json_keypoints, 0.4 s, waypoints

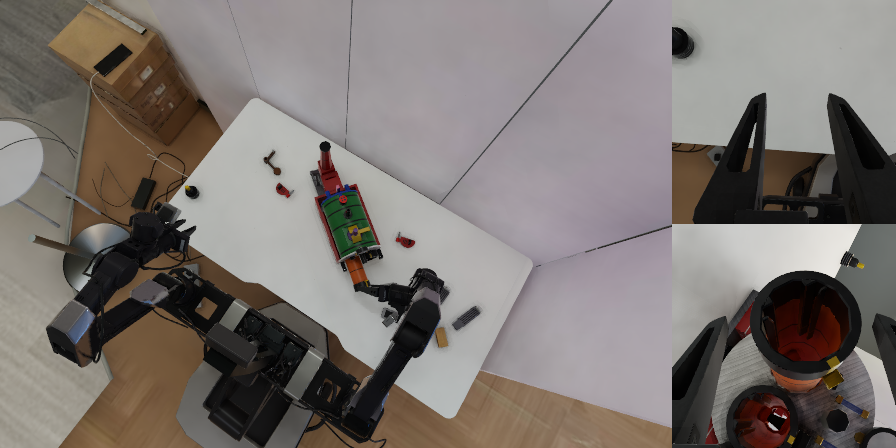R 323 -172 86, -27 85 -45, -40 32 86, 77. L 182 342 268, 67 5 -74, 6 -100 -1, 34. Camera 165 -159 1323, 22 14 -97, 53 -85 0
{"right": {"points": [355.9, -274.3, 139.5, 342.4, -187.7, 44.3, 303.9, -156.3, 127.5]}, "left": {"points": [101.8, 336.5, 357.0, 183.8, 315.2, 267.8, 180.3, 369.5, 268.2]}}

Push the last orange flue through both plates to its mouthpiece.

{"right": {"points": [352.7, -265.0, 133.6, 338.3, -177.0, 40.1, 301.3, -147.0, 123.1]}, "left": {"points": [102.0, 336.6, 356.1, 184.2, 314.8, 267.0, 180.6, 370.2, 267.4]}}
